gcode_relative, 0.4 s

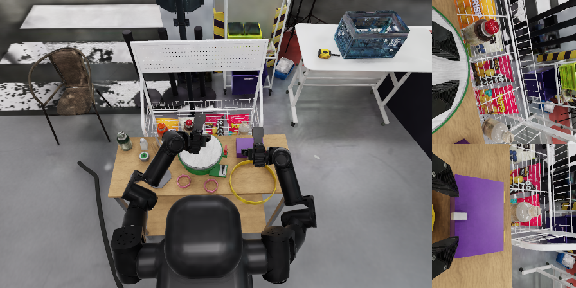R 571 -239 193, 61 -1 -79, -1 -100 1, 58. L 647 12 231, 69 -14 -71, -21 -98 -2, 30. Camera -147 -31 1361, 54 -1 -84, -2 -100 1

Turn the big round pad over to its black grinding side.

T1 G91 G1 X0.0 Y0.0 Z0.0 A0.0 B0.0 C0.0 S56.7
T2 G91 G1 X20.8 Y-14.7 Z-1.6 A-0.5 B2.9 C-4.2 S30.1
